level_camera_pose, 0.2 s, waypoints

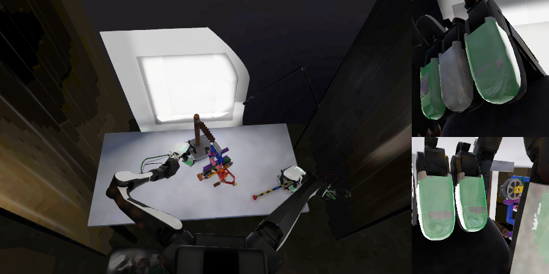R 449 1293 538, -71 64 -30, 39 0 -92, 21, tips 45 100 73, 49 53 77, 24 79 11, 36 79 -5, 51 78 -21. L -61 1178 664, 85 52 8, -3 -9 100, 41, tips 20 -110 69, 21 -40 72, 16 -78 7, 32 -76 -5, 50 -74 -17. Camera 1306, 0 83 56, 100 0 0
R612823385429564470539500408021t500500500i500500500m500500500r500500500l500500500 L485795416585552508497491600041t500500500i500500500m500500500r500500500l500500500

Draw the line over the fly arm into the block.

R612824385429564471538500408008t500496499i500504498 L481792409577564507502487599051t500499500i500501500
